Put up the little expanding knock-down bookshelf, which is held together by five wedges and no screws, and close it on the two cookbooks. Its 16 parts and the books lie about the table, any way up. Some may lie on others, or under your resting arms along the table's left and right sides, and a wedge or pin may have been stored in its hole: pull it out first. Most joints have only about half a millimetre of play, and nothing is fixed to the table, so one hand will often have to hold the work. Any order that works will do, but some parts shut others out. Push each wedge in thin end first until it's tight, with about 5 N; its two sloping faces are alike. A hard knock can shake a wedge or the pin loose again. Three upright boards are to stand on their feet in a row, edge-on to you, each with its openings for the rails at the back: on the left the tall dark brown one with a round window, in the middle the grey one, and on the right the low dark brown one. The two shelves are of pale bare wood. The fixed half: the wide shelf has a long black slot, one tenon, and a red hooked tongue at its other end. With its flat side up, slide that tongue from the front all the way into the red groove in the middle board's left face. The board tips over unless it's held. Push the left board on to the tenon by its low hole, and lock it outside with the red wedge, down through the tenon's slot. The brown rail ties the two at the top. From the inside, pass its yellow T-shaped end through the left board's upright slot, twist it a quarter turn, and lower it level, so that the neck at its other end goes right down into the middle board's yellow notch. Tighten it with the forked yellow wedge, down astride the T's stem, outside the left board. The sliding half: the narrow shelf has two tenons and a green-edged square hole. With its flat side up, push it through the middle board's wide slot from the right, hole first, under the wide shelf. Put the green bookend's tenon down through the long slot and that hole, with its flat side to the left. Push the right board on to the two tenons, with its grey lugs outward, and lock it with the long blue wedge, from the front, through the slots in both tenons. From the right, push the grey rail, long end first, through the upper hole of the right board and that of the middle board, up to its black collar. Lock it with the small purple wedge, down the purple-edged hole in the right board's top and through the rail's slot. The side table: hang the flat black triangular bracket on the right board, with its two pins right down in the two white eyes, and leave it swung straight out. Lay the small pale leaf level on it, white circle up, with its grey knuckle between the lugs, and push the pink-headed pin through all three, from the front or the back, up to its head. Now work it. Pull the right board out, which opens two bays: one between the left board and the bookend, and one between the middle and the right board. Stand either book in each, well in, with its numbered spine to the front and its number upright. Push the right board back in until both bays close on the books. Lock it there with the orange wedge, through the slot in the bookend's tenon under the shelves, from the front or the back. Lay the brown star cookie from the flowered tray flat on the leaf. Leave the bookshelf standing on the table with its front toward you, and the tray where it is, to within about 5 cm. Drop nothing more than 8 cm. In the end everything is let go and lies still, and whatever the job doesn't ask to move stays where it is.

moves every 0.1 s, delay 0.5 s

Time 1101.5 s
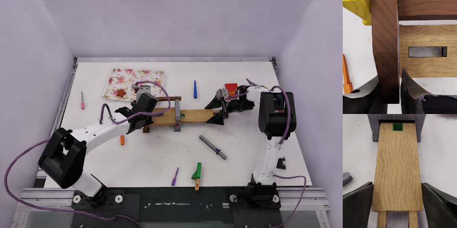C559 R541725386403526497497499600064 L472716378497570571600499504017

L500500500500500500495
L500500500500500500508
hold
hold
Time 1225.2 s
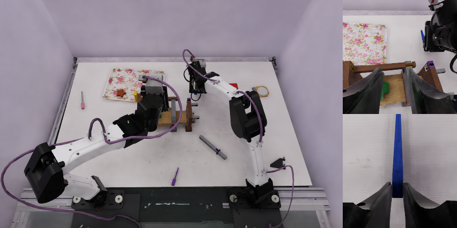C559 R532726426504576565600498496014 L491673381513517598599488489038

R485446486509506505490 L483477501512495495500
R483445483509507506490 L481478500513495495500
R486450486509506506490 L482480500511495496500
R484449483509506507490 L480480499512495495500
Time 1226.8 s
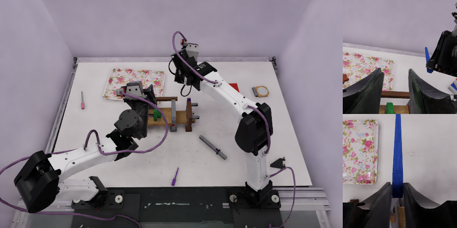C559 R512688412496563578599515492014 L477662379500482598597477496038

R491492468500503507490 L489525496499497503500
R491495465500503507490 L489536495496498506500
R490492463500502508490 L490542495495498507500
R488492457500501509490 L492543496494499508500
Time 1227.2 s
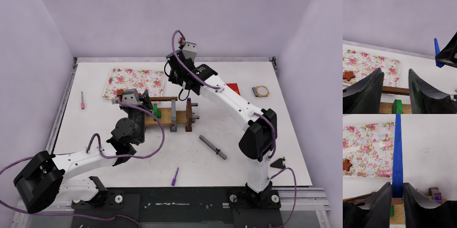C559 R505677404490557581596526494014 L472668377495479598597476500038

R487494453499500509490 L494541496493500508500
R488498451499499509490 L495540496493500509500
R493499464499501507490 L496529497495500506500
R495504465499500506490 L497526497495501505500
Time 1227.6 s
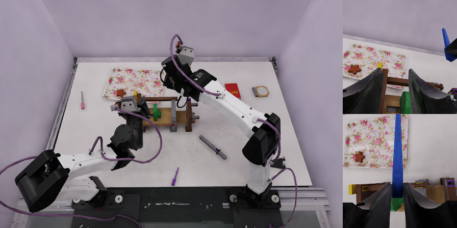C559 R500675396485557581594532495014 L469676376494481598598478502038

R495506465498500505490 L498524497495501505500
R496513458497498504490 L498525496495501505500
R496507466498499505490 L499522497495501504500
R498511465498498504490 L499523497495502504500
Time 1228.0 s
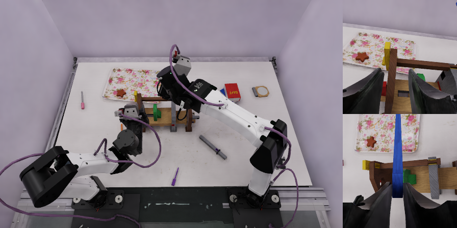C559 R494674382477557579592539499014 L468689374495488599599487504038

R500514466498498503490 L500521497495502504500
R501522461497497502490 L501527497494502505500
R500516469498498503490 L501523497495502504500
R501518470498497502490 L501516497496502503500
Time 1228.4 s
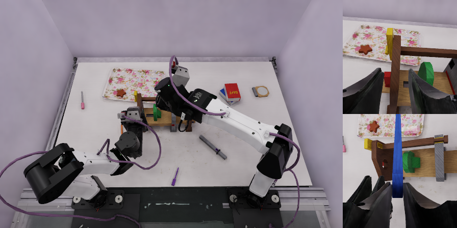C559 R491678370472560575591541501014 L467697374495494600600494504038

R504521473498497502490 L501507498
R508528469497497500490 L502504498
R505521475498498501490 L502504498
R506522475498497500490 L502504498
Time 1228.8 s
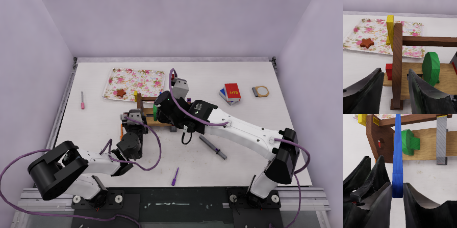C559 R492683361470563572592540504014 L467701374495497600600498504038

R509526478499498499490 L502504498
R515534476499497497490 L501504498
R519537477499498496490 L501502499
R521536481501498495490
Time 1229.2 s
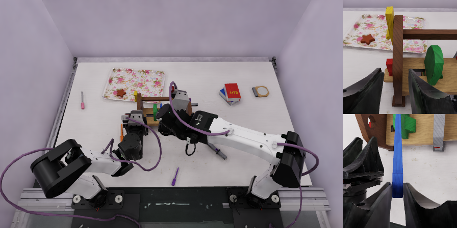C559 R494690353469566568593537506014 L467703373495499600600499505038

R521532486502499495490
R525531491503500494490
R528531494505501492490
R531530497506501491490
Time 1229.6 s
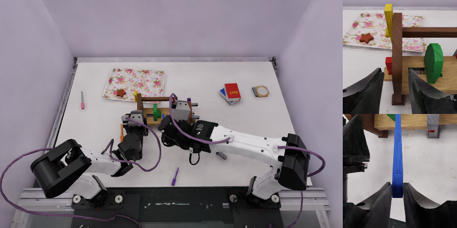C559 R497699347470569565594532509014 L467704373497500600600499503038

R536529500508502488490
R539527504509502487490
R541526506510502486490
R543524508509502485490
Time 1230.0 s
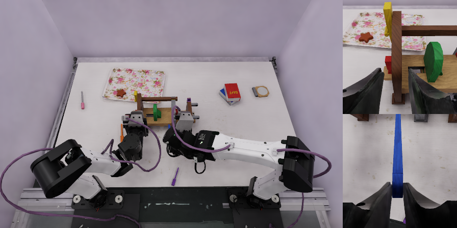C559 R504710342473573563596526510014 L467704373497500600600500503038

R541521509509501485490
R536516510508502487490
R527510517507502492490
R518504520506502495490
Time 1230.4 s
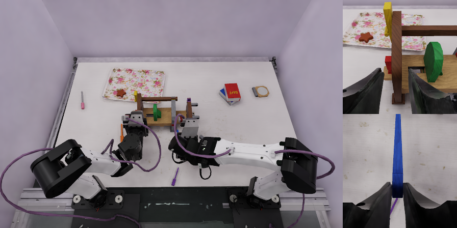C559 R513720341482574565598515511014 L467704373497500600600500503038

R512502521505502498490
R509503518504501498490
R508504513503501497490
R508506510502500497490
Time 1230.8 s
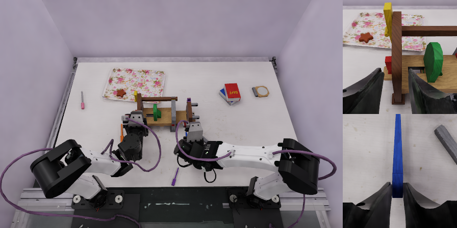C559 R522726342490573567599502512014 L467704373497500600600499503038

R507506511501501497490
R507506513502502498490
R506505513502502498490
R504503510502502499490
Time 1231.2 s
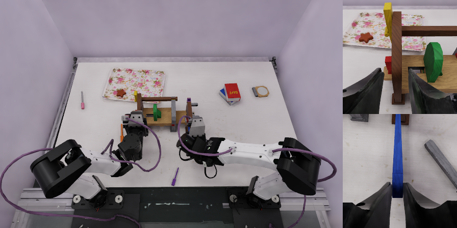C559 R524725348492571569599501510014 L467704373497500600600499503038

R503502508
R502501506
R502501506503502500490
R502501505503502500490
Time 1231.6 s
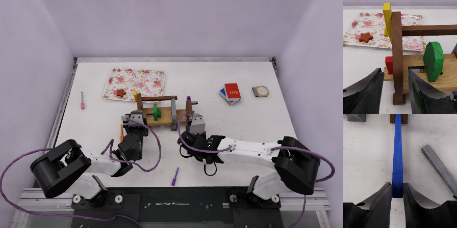C559 R525727351493572569599500510014 L467704373497500600600499503038

R502501505503502500490
R502501505
R502500504
R502500503
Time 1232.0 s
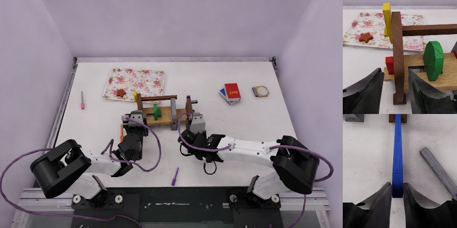C559 R526727351494572569599499510014 L467704373497500600600499503038

R503500502
R503500502
R503500501
R503500501
R503500500
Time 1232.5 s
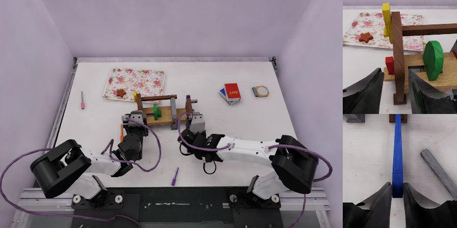C559 R525727352493572569600500510014 L467704373497500600600499503038

R502500499
R502500499
R502501499
R502501499
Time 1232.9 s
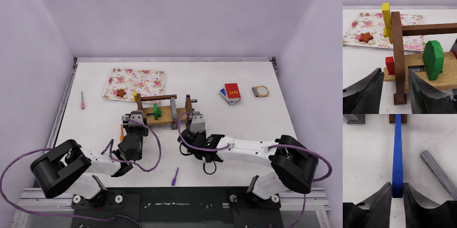C559 R525727353494571570600500509014 L467704373497500600600499503038

R501501498
R501501498
R501501498
R501500498
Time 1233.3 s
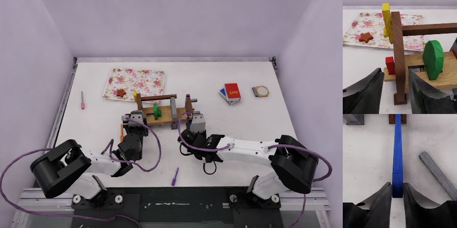C559 R526727353494570571600499508014 L467704373497500600600499503038

R501501498
R501499502499497499490 L500500509502497499493
R501498505499494499490 L500499518503493498493
R501498505499494500490 L500499517503494498494
R501497507499494501490 L499500519503493498500
R498496507499494503490 L497500516503494499500
R496496507499494504490 L498503517502495500500
R496496508499494504490 L498505515500496501500
R496496507499495505490 L497503512
R495495507499495505490 L498502511500499501500
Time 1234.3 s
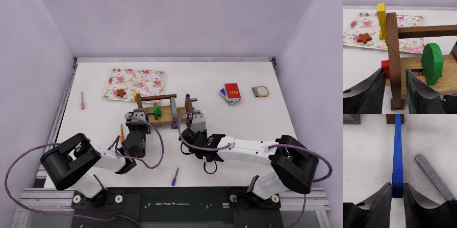C559 R527727354495570571599496510014 L468705376494499600600499506031

R495495507499495505490 L497504510
R494496506498494505490 L497506510
R494497503497493505490 L499505511
R493499500497493505490 L501504509
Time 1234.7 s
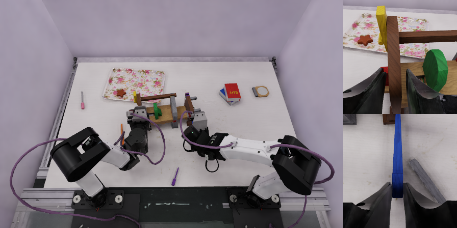C559 R530727357495570571599494513014 L468706381490498599599498510031

R491499497497493505490 L502502507
R489499496497494505490 L503501504
R489500496496494505490 L502501504
R489500496496494505490 L502501504
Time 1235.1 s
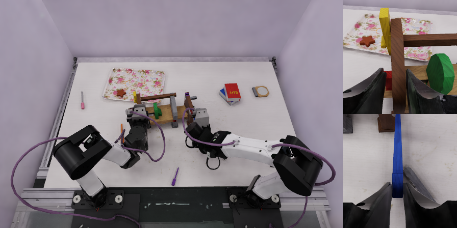C559 R531726360495568573599494512014 L467707382488499599599498512031

R489500496496495505490 L501501503
R490499496497495504490
R491499497498496504490
R494498498499497503490
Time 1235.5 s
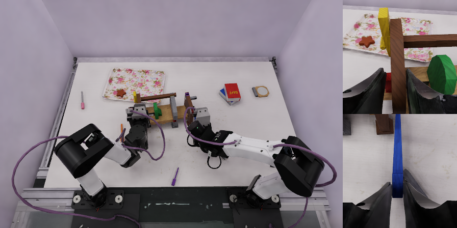C559 R532726361495568573599494513014 L467707384488499599599498512031

R496499499
R498500500
hold
hold
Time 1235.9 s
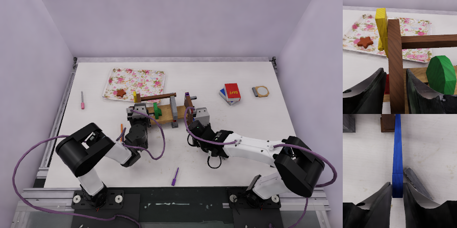C559 R531726360491570571599497516014 L467708384489498599599498511031

L499501500500499501470
L500501500500499500470
L500500500500499500481
L501501499500500500487
